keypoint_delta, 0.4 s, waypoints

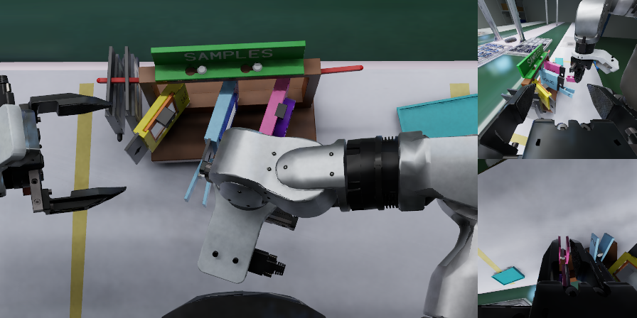R 4 770 114, -1 100 -9, -95 2 31, 15. L -133 669 162, 94 27 19, 20 -2 -98, 82. Camera 847, -1 98 22, 100 1 0

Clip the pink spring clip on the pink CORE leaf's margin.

R494497501481500503510499493 L501497501501501495501499504
